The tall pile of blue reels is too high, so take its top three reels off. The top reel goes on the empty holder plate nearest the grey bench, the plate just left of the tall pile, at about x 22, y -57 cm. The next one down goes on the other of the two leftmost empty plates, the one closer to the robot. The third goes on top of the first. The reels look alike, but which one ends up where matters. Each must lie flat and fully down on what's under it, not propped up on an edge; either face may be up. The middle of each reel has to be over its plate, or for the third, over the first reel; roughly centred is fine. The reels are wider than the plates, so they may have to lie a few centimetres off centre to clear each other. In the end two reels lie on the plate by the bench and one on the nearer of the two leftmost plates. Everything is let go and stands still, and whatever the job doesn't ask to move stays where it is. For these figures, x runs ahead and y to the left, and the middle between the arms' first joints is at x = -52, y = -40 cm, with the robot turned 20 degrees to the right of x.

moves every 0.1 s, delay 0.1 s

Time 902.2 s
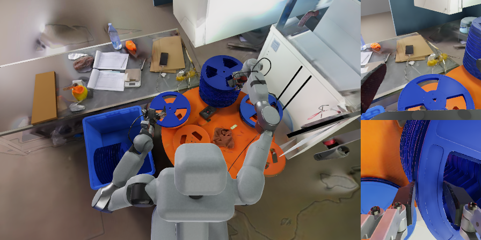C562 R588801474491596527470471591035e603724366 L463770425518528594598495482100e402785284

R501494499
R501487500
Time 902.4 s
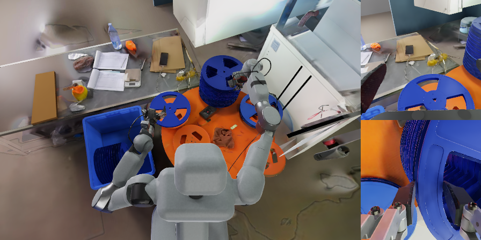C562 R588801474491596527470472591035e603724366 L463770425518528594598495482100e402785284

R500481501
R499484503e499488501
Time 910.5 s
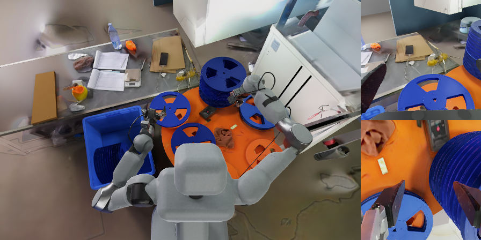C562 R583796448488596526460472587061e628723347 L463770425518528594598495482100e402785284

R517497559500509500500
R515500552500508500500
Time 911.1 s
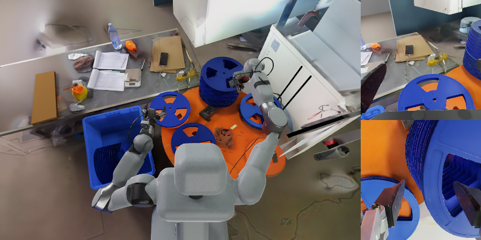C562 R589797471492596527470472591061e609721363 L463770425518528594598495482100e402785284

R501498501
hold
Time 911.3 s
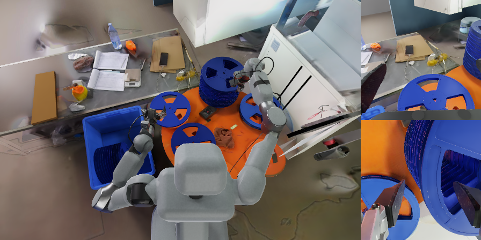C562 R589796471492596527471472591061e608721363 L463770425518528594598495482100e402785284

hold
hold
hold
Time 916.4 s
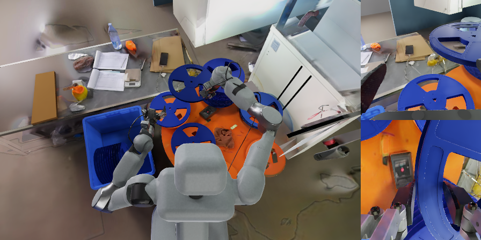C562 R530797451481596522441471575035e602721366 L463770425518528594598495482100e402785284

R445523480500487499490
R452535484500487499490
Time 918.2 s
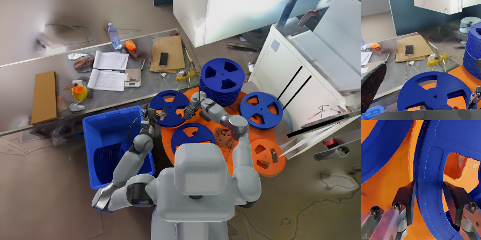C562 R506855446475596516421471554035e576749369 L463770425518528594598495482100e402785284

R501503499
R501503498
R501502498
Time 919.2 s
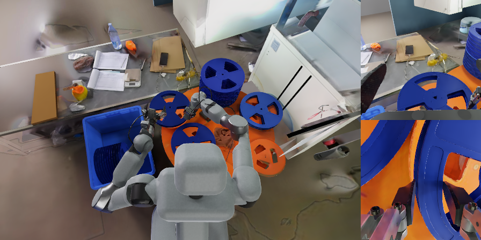C562 R506856445476596516420471553035e576749369 L463770425518528594598495482100e402785284

R501500500500500500510
hold
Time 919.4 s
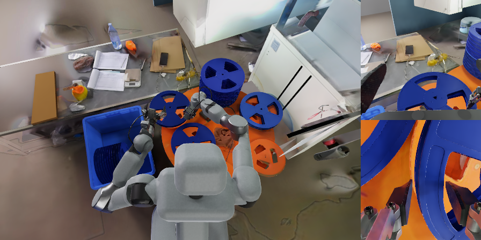C562 R506856445476596516420471553045e576749369 L463770425518528594598495482100e402785284

hold
hold
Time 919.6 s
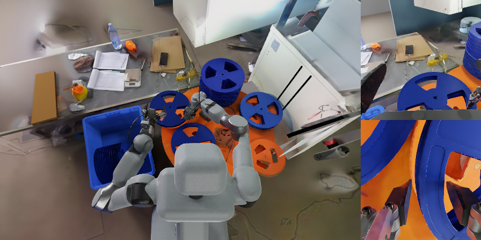C562 R506856445476596516420471553045e576749369 L463770425518528594598495482100e402785284

hold
R501489499500500500507
R502477499500500500507
R508459496500500500514
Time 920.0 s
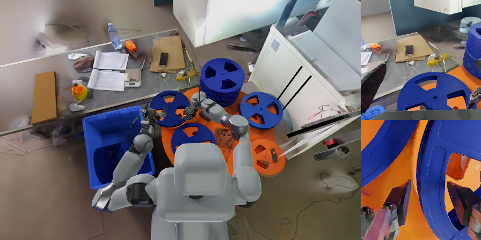C562 R507853445476596516420472553050e579747369 L463770425518528594598495482100e402785284

R514448491500500500511
R524453485501499501508
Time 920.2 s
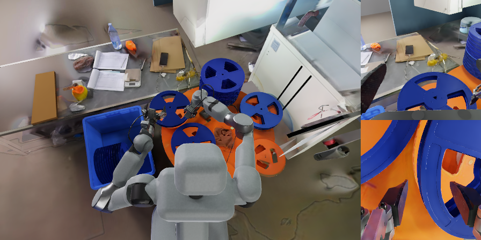C562 R511843443477596515421473554058e586743369 L463770425518528594598495482100e402785284

R529463479
R525479479
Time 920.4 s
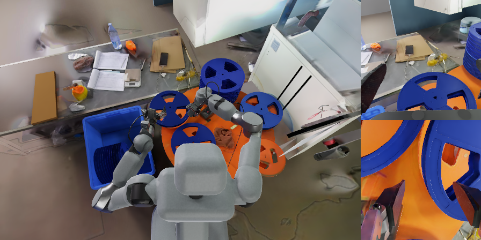C562 R518836439476596516421472554060e595739367 L463770425518528594598495482100e402785284

R515485484e525498490
R504492491e511502495
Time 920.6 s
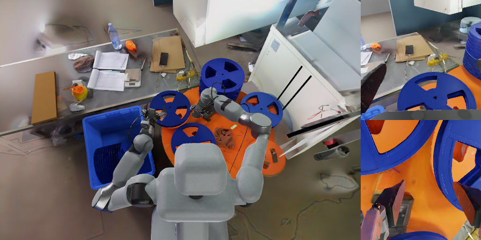C562 R521833436476596516420471553060e601738365 L463770425518528594598495482100e402785284

R501497497
hold
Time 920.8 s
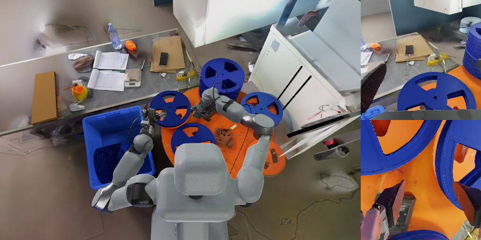C562 R521832435476596516420471553060e603738364 L463770425518528594598495482100e402785284

hold
hold
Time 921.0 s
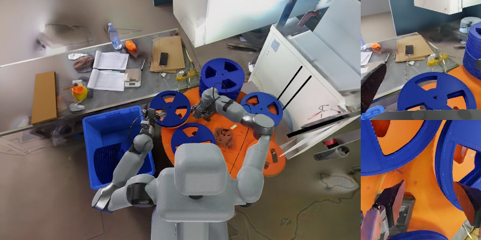C562 R521832435476596516420471553060e603738364 L463770425518528594598495482100e402785284

hold
hold
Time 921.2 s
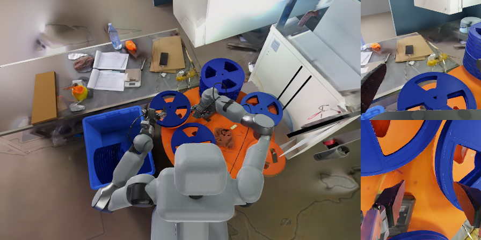C562 R521832435476596516420471553060e603738364 L463770425518528594598495482100e402785284

hold
hold
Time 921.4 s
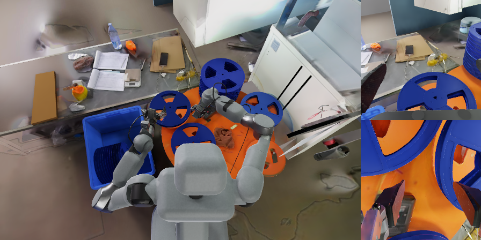C562 R521832435476596516420471553060e603738364 L463770425518528594598495482100e402785284

hold
hold
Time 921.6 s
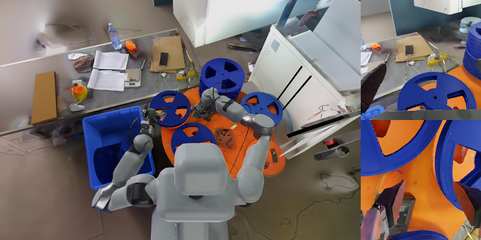C562 R521832435476596516420471553061e603738364 L463770425518528594598495482100e402785284

hold
hold
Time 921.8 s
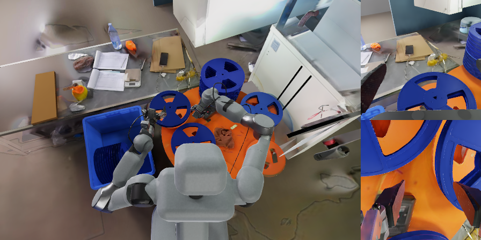C562 R521832435476596516420471553061e603738364 L463770425518528594598495482100e402785284

hold
hold
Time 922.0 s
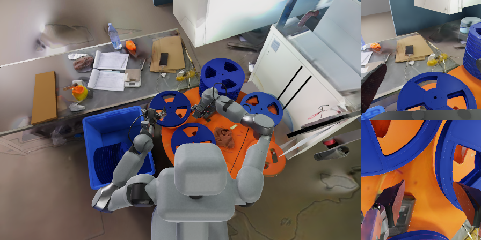C562 R521832435476596516420471553061e603738364 L463770425518528594598495482100e402785284

done
